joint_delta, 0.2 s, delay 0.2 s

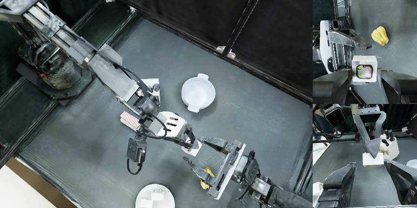R joints -1 -6 66 0 -57 1, 0 -72 167, -1 100 -8, 100 1 -3, 55. L joints 0 5 21 5 11 85, 5 -58 179, -1 -79 -61, 0 61 -79, 37. Camera -111 -33 706, 29 19 -94, 56 -83 0

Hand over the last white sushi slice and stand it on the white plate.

R495498501506501486501 L498500500499499499488
